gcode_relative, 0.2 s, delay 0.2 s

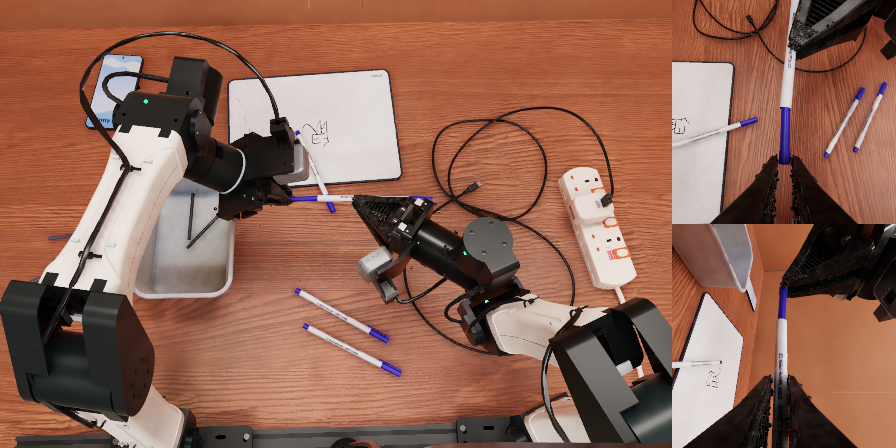R 311 -19 174, 58 82 -6, 8 1 100, 8. L 323 87 183, -2 -63 -78, -100 -1 4, 7. Camera 7 24 905, 35 -1 -93, -3 -100 0

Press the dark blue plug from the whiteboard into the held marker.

T1 G91 G1 X-0.3 Y-0.2 Z0.5 A0.0 B0.0 C0.2 S1.8
T2 G91 G1 X-1.7 Y-6.3 Z-0.6 A-0.4 B0.1 C1.2 S0.9
